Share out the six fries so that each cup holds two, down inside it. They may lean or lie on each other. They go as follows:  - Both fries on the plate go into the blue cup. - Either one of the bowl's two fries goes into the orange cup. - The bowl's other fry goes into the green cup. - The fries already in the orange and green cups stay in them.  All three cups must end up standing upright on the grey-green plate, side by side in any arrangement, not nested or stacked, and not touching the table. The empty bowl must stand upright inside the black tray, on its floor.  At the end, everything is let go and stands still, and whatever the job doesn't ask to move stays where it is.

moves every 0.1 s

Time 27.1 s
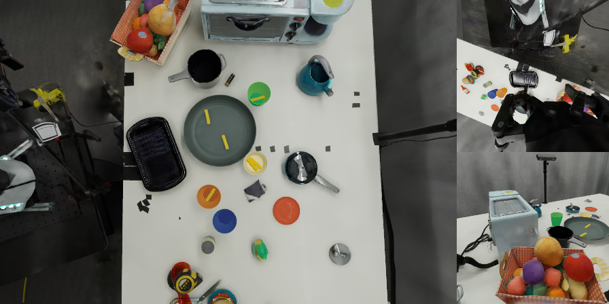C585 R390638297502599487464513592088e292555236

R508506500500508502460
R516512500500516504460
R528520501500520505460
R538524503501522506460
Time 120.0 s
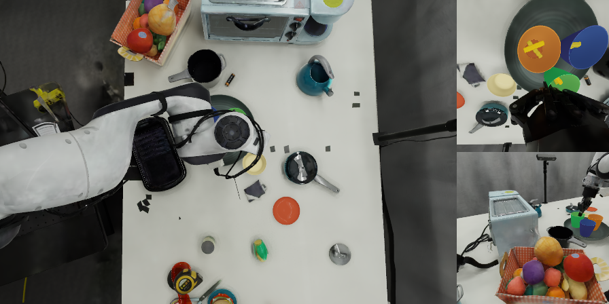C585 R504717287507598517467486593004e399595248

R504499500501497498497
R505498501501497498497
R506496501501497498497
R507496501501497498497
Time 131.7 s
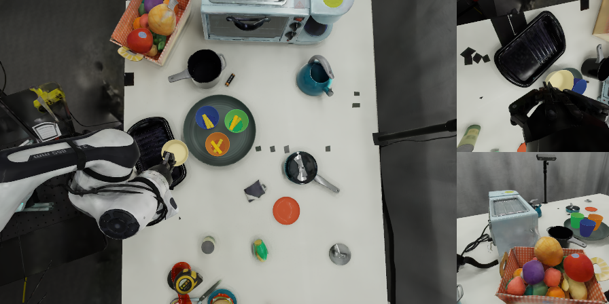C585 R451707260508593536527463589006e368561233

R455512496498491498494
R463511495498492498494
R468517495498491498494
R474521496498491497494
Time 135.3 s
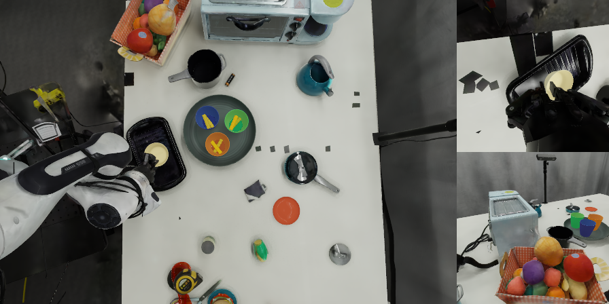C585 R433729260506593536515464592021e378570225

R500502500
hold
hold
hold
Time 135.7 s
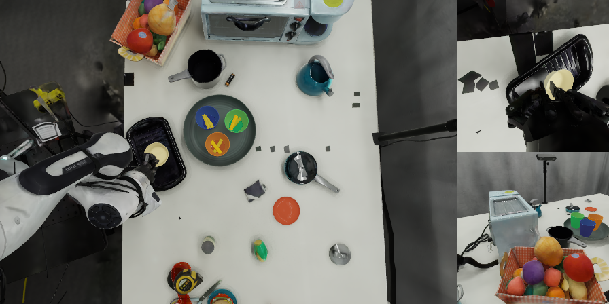C585 R433729260506593536515464592021e378570225

hold
hold
hold
R499490497
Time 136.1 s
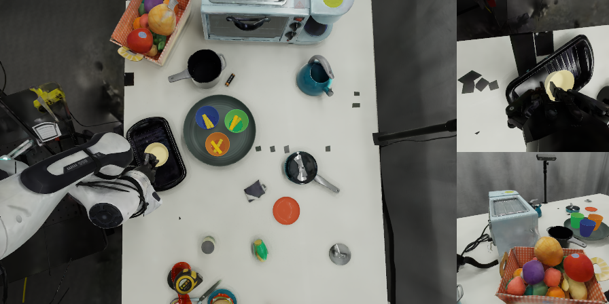C585 R433729260505593536514464592021e378570226

R499480494
R498460492496501500500
R497442490491501501500
R488427490485501501529
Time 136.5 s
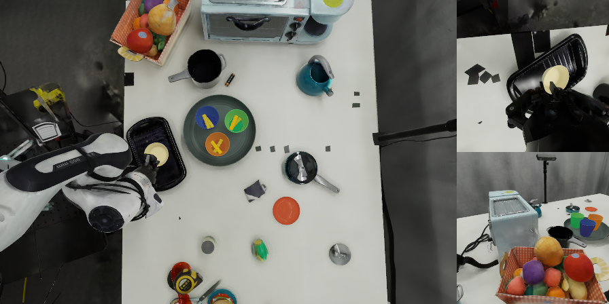C585 R435722259504594534513465593022e373565230

R477417492481501502529
R473434495484502501526
R466439493484503501517
R462446489483503502507
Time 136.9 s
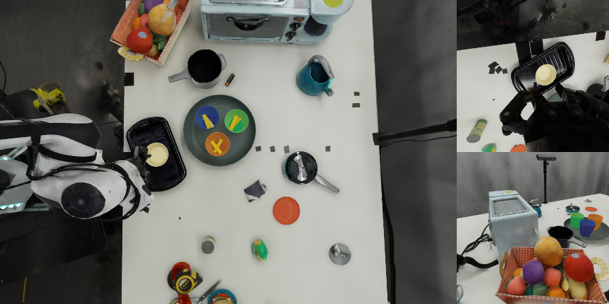C585 R432703259502598521512479597050e354553243

R463453486481503503500
R466456487479503502500
R474469490484503501500
R480481493490503500500
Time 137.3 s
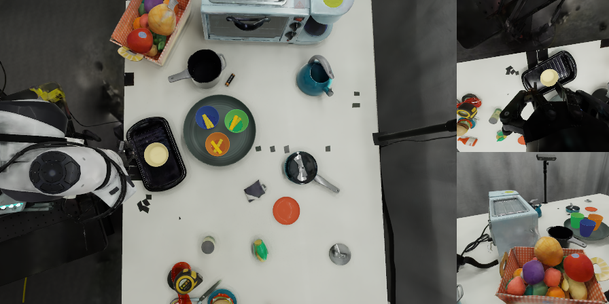C585 R426692257499600505513495599050e339549250

R485492494494503499500
R488498494497503499500
R490501496497503500500
R492501497498502500500
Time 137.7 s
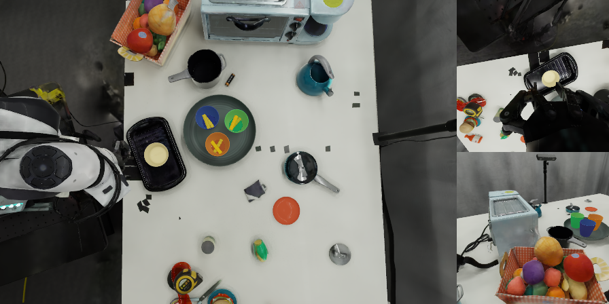C585 R424691256499600502514498599050e336548251

R494500497
R496499497
R498498497
R500498497
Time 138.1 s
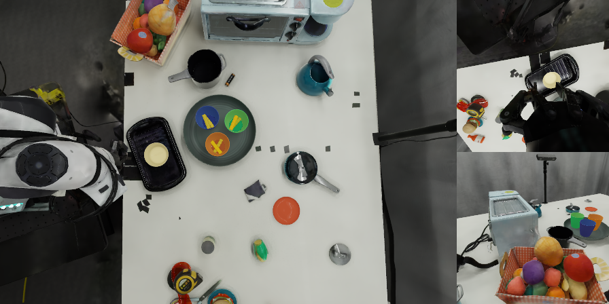C585 R422690256499600501515499599050e334548252

R501499499
hold
R501501501
R501501501
R501501501
R501501501
R501501501
R501501501
R501501501
R501501501
R501501501
R501501501
R501501501
R501501501
R501501501
R501501501
R502501501
R502501501
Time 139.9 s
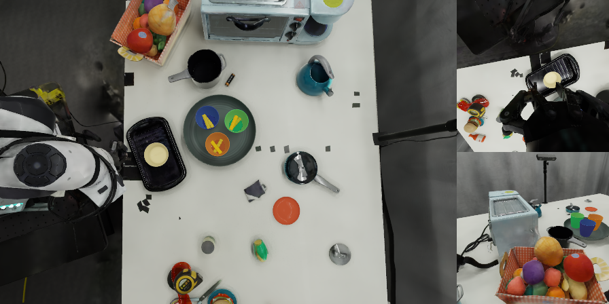C585 R422690256500600501515499599050e334548252

hold
hold
hold
hold
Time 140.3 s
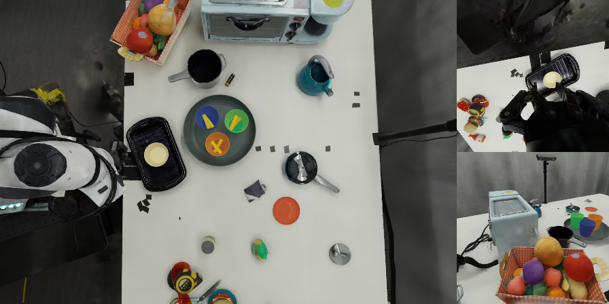C585 R422690256500600501515499599050e334548252

done
